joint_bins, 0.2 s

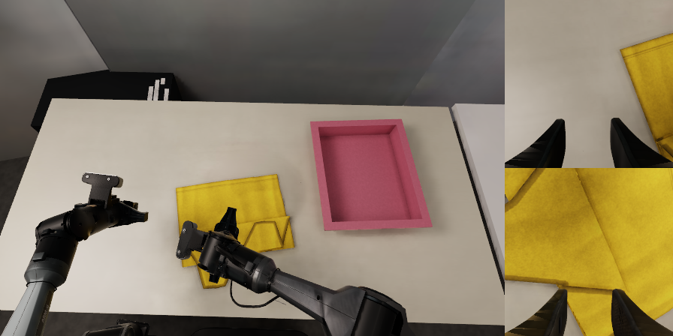R joints 66 111 -88 -14 62 -6, 225 67 133, 31 4 -95, 93 -22 29, 31. L joints 16 75 -45 -16 39 26, 298 310 156, 48 -8 -88, -12 -99 3, 33. Camera 62 -5 887, 43 1 -90, 3 -100 0

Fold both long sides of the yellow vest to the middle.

111 128 131 132 124 137 83 114 140 124 144 124 96 83
